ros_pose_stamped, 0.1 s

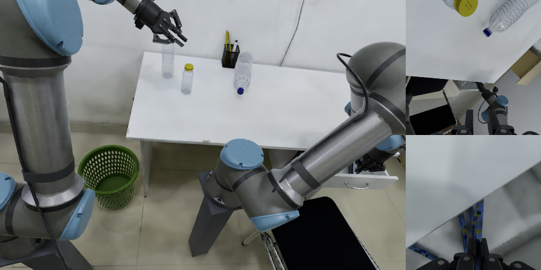R -13 -961 660, 0 0 -100, -77 -63 0, 7. L 455 -229 1023, -35 -77 -53, 52 -63 57, 18. Camera -332 0 1478, 58 -29 -76, -28 -95 15
right_pose: {position: {x: -0.0135, y: -0.9612, z: 0.6601}, orientation: {x: -0.904, y: 0.428, z: 0.000, w: 0.003}}
right_gripper: {position: 0.0070}
left_pose: {position: {x: 0.4549, y: -0.2287, z: 1.0225}, orientation: {x: 0.858, y: 0.174, z: -0.285, w: 0.391}}
left_gripper: {position: 0.0185}

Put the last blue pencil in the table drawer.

right_pose: {position: {x: -0.0143, y: -0.9731, z: 0.6495}, orientation: {x: -0.932, y: 0.362, z: 0.000, w: 0.002}}
right_gripper: {position: 0.0000}
left_pose: {position: {x: 0.4549, y: -0.2288, z: 1.0223}, orientation: {x: 0.858, y: 0.173, z: -0.285, w: 0.391}}
left_gripper: {position: 0.0176}
